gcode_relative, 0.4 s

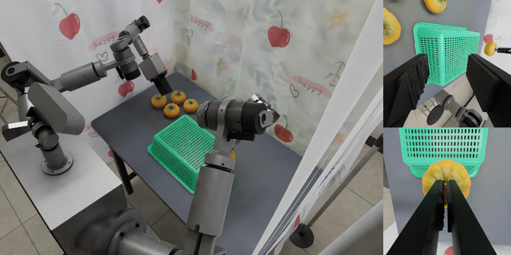R 448 -125 202, -5 19 -98, 100 3 -5, 4. L 491 281 215, 0 -70 -71, 0 -71 70, 46. Camera -75 -477 1065, 45 47 -76, 72 -69 0

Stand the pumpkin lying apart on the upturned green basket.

T1 G91 G1 X-53.0 Y76.1 Z13.1 A1.0 B-2.5 C12.3 S0.0
T2 G91 G1 X0.0 Y0.0 Z0.0 A0.0 B0.0 C0.0 S46.0
